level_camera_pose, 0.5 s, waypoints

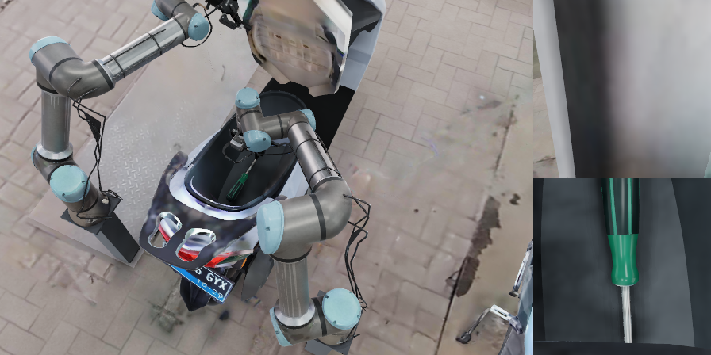R -61 1398 855, -1 100 -2, -86 0 51, 58. L -40 1059 1167, 84 49 -23, -41 29 -86, 72. Camera 2066, 0 88 47, 100 0 0
R485850464499600498414500551058 L490765542584549477459529414072

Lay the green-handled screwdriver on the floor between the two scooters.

R475863442491598483411500545058 L490765542584549477459529414032
